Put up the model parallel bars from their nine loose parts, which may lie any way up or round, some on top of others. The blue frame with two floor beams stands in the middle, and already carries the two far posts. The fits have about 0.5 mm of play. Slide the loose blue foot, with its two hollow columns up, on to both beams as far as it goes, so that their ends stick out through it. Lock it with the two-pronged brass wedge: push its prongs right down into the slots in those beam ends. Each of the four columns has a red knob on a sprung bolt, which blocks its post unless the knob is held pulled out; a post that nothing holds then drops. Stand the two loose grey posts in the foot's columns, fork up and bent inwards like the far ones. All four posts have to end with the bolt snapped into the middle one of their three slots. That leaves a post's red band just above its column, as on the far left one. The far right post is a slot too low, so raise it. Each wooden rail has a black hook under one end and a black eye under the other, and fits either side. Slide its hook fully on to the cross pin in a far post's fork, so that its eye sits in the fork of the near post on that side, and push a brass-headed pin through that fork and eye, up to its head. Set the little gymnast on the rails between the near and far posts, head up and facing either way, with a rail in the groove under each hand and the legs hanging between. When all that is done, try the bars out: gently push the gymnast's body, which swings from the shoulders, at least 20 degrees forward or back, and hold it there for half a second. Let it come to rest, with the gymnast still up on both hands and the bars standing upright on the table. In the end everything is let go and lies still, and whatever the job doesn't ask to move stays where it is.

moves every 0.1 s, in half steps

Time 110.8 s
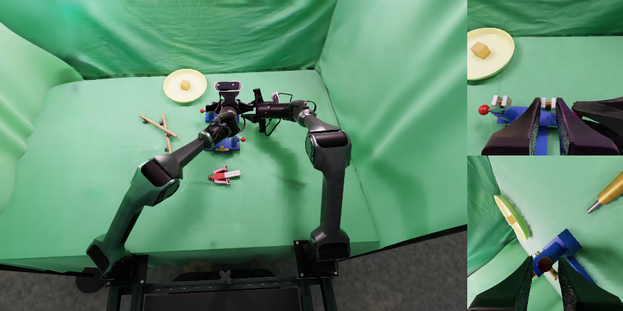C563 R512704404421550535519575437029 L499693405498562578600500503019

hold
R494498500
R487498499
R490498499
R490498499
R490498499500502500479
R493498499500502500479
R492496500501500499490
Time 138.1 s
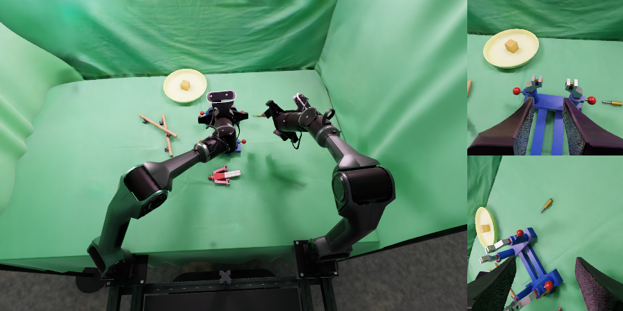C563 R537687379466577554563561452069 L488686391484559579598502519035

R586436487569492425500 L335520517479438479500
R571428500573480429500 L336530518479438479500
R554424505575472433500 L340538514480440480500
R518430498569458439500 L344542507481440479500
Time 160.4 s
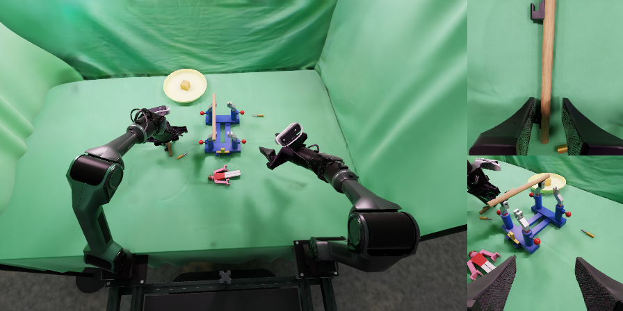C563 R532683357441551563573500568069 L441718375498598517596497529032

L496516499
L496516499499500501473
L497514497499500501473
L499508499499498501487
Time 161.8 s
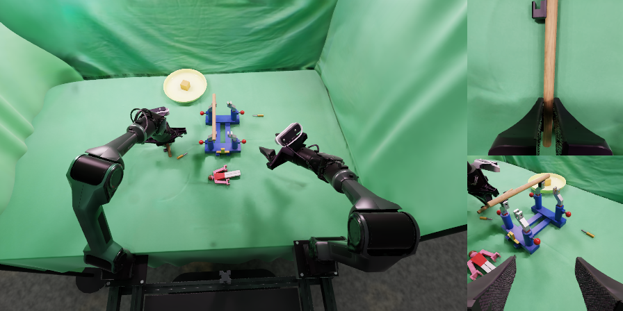C563 R532683357441551563573500568069 L440718373495599514596500529011

L504470507
L504470507506498497490
L504470507
L504474507
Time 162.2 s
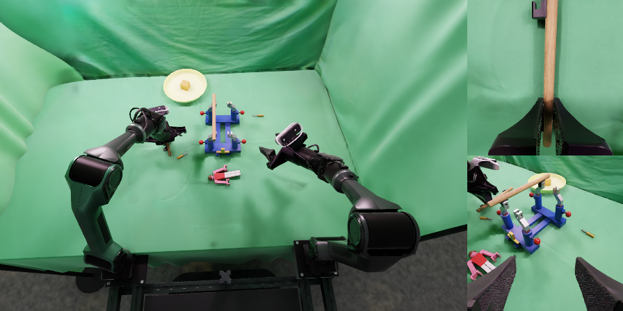C563 R532683357441551563573500568069 L440716374496599516596500529011

L503482506
L503492503
hold
hold
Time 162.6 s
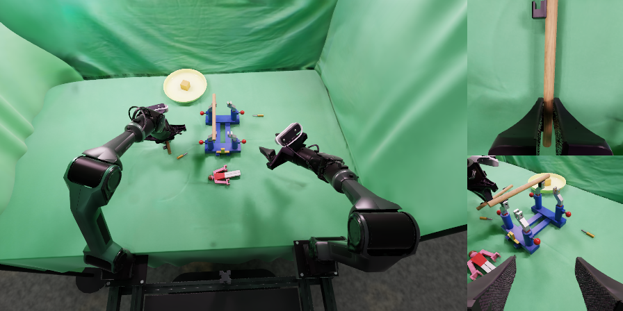C563 R532683357441551563573500568069 L440714374496599517596499529011

hold
L507472501500500497490
L514446503
L545414503503504486490
L574396502505508475490
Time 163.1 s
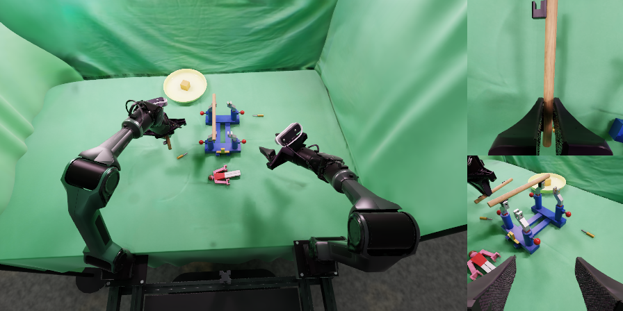C563 R532683357441551563573500568069 L443705376500598518595495529011

L607400499505514463490
L629408498505518455490
L639422496505520452490
L643428495507520450490
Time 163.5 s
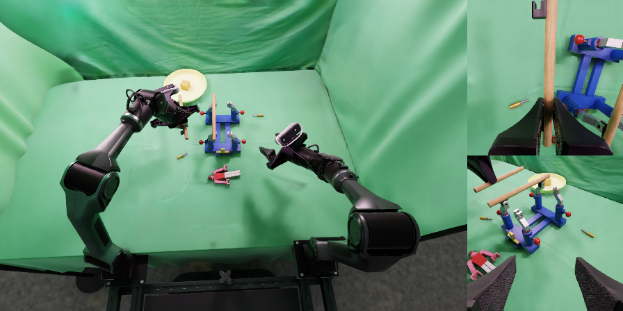C563 R532683357441551563573500568069 L463689376526594521593470521011

L646428492508520449490
L646430489508520446490
L650440488510522442490
L651450486510522439490
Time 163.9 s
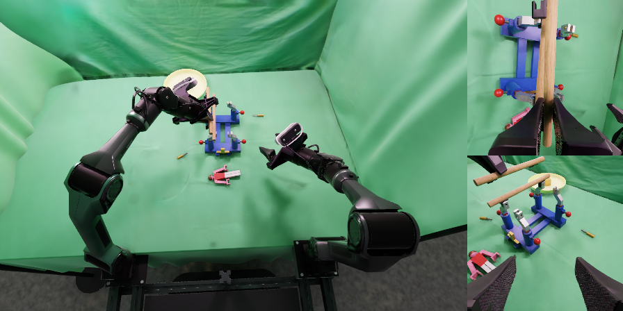C563 R532683357441551563573500568069 L487677374556581520581442509011

L622496491508516452490
L589538495505510463490
L547562501503504480490
L520566503501500493490
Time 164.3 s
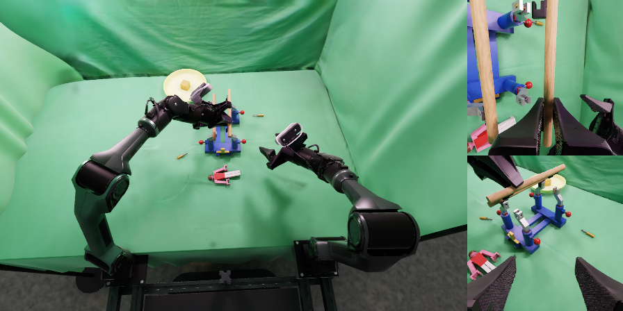C563 R532683357441551563573500568069 L500680372572567518568427502011

L507544504
L506524503
L506516503
L504514501
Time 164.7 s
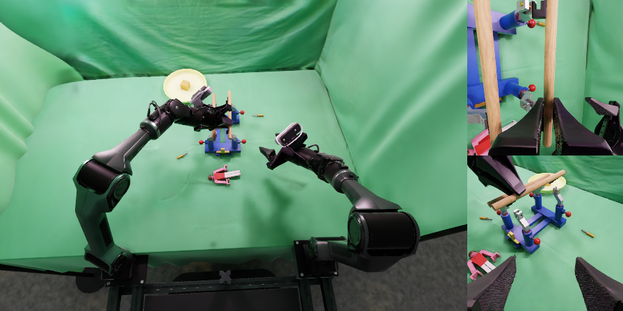C563 R532683357441551563573500568069 L501682373572567519568427501011

L506516500
L506516500
L503514500
L501508499
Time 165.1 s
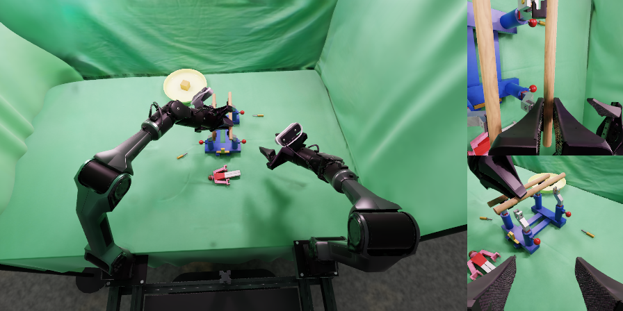C563 R532683357441551563573500568069 L501684373572567519568427502011

L500504500
hold
hold
L499498501500500486490
L497496503501500473490
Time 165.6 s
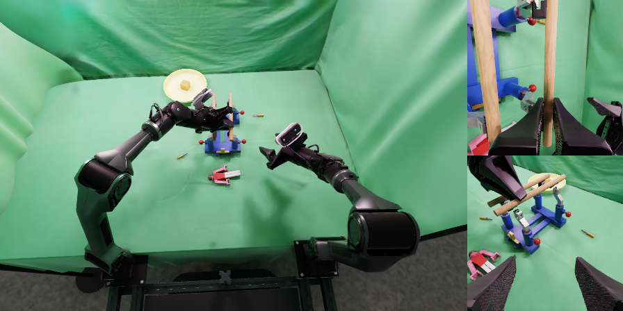C563 R532683357441551563573500568069 L502685372574565518565424502011

L496496501503500463490
L493494507501498459490
L493492507503498458490
L496490507503500458490
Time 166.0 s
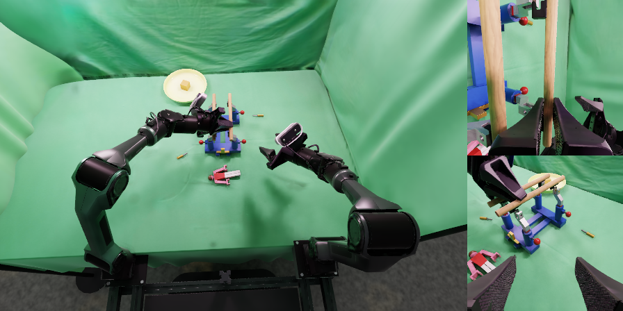C563 R532683357441551563573500568069 L501685373586547521548412502011

L497490503503502458490
L499490499504504456490
L496488499498512465490
L496490499497510477490
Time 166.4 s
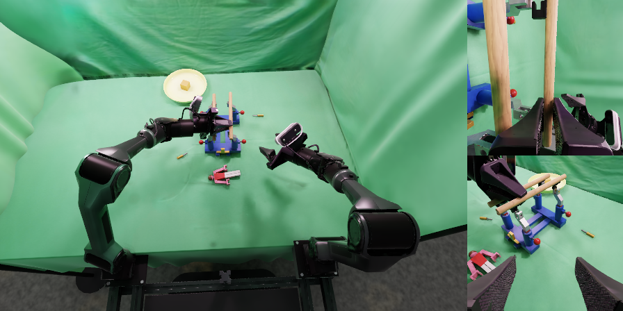C563 R532683357441551563573500568069 L502684373594529519529404502011

L494496500497506489490
L494498500500504494490
L494500500
L496500501
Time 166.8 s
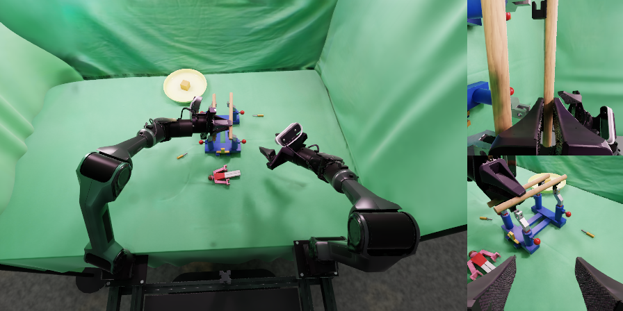C563 R532683357441551563573500568069 L502683373595526517526403502011

L494500503
L494500503
hold
hold
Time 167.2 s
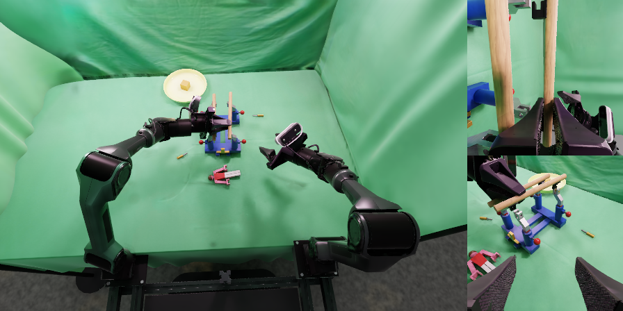C563 R532683357441551563573500568069 L501683373595525517525403502011

hold
hold
L501502499499504496490
hold
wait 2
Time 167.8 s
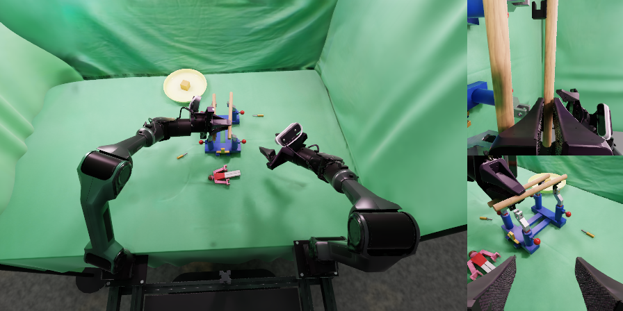C563 R532683357441551563573500568069 L501683373596523515523403502011

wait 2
L503506500501498499490
L503508500500502500490
L503508500
L503508500
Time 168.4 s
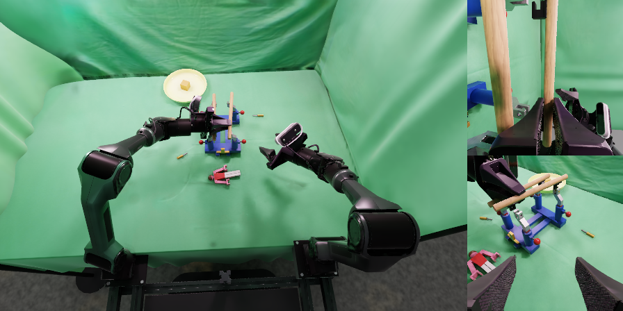C563 R532683357441551563573500568069 L501683373596522514522403501011

L500508500
L500508500
L501508501
L500508500
L500508500
L500508500
L500508500
L500508500
L499506501
L499506501
L499506501
L500506500
L500506500
L499506501
L500504500
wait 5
L500502500497494506490
L500502500497494506490
L500502500497494506490
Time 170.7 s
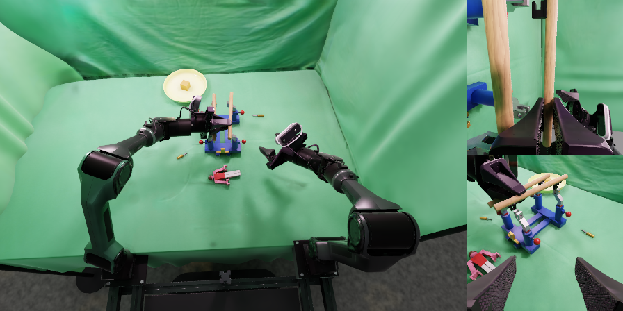C563 R532683357441551563573500568069 L501683373596523515523403502011

hold
hold
hold
hold
L503500497497494506490
